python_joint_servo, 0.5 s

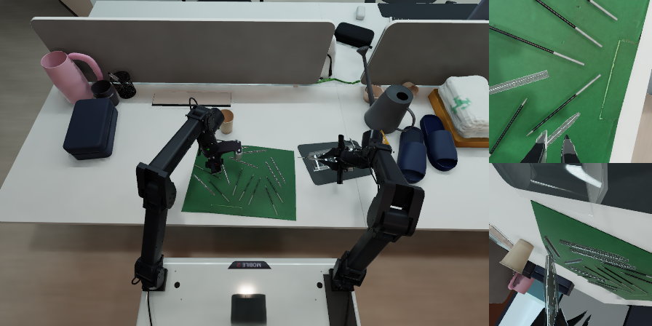R joints -14 102 73 -44 -52 73, 395 -266 111, 35 72 -60, -89 5 -45, 8. L joints -23 126 123 -92 16 62, 353 103 114, -24 -22 -95, -96 -8 26, 13. Camera -102 11 958, 49 0 -87, 0 -100 0
right.servo_j([-0.247, 1.782, 1.277, -0.772, -0.909, 1.282])
right.gripper.move(0.008)
left.servo_j([-0.409, 2.200, 2.140, -1.606, 0.281, 1.078])
left.gripper.move(0.013)

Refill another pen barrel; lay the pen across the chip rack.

right.servo_j([-0.322, 2.178, 1.878, -1.411, -0.866, 0.657])
right.gripper.move(0.000)
left.servo_j([-0.285, 2.282, 2.185, -1.582, 0.198, 1.414])
left.gripper.move(0.018)
